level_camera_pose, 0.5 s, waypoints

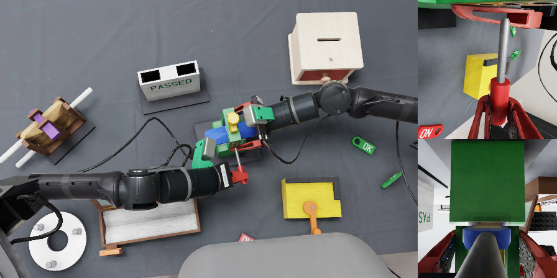R 56 809 197, -89 42 -20, 22 0 -98, 72. L 68 771 85, 80 57 16, 56 -82 14, 14. Camera 921, 0 98 22, 100 0 0
R514702299411542480522500402072 L517693271580557516556418514014

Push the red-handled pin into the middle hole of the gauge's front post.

R514702299411542480522500402030 L517692272580557517556418513000
